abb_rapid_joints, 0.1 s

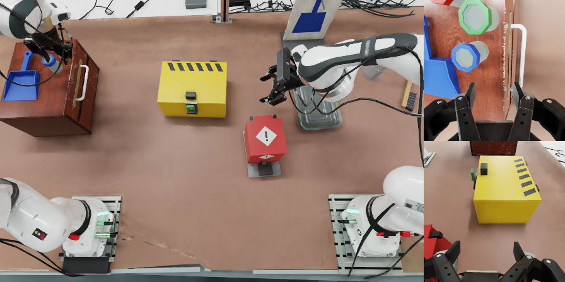R joints -41 31 76 -138 44 170 -102, 455 -149 171, 7 70 -71, 99 -10 0, 88. L joints -31 -2 30 -120 20 113 -11, 528 583 305, -2 30 -95, 0 -95 -30, 55. Camera -39 5 1038, 32 4 -95, -1 -100 -5
T_ROB_R: MoveAbsJ [-41.0,30.6,75.9,-138.4,44.1,170.2,-101.6], vmax, fine, tool0;
T_ROB_R: g_MoveTo 88.4;
T_ROB_L: MoveAbsJ [-31.0,-1.8,29.8,-119.6,19.7,112.8,-11.4], vmax, fine, tool0;
T_ROB_L: g_MoveTo 54.7;

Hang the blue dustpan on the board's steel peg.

T_ROB_R: g_MoveTo 87.9;
T_ROB_L: MoveAbsJ [-28.2,-1.2,32.7,-117.6,13.9,114.6,-3.1], vmax, fine, tool0;
T_ROB_L: g_MoveTo 54.6;
